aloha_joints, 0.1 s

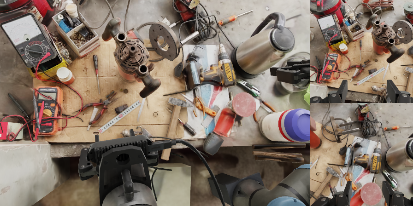R joints -74 -67 -109 -74 88 12, 436 -297 380, 37 5 -93, 7 -100 -2, 55. L joints -83 -54 -121 -62 86 14, 386 170 389, 58 -2 -82, -13 -99 -6, 69. Camera 375 158 865, 12 -19 -97, -28 -95 15
[-1.445, -0.935, -2.104, -1.086, 1.499, 0.245, 0.79, -1.288, -1.166, -1.896, -1.289, 1.534, 0.208, 0.63]

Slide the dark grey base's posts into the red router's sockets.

[-1.476, -0.944, -2.139, -1.025, 1.516, 0.250, 0.79, -1.287, -1.211, -1.877, -1.279, 1.549, 0.195, 0.63]
